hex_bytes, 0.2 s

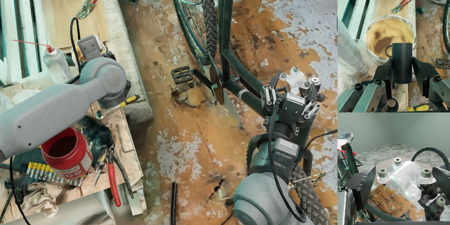R 277 670 428, 40 11 91, 91 0 -40, 74. L -207 864 619, -22 72 66, 92 -6 38, 25. Camera 1063, 0 89 46, 100 0 0

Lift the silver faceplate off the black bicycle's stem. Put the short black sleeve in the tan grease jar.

7DA7557948E580E78D8038EB7E889F75E88E916E6E
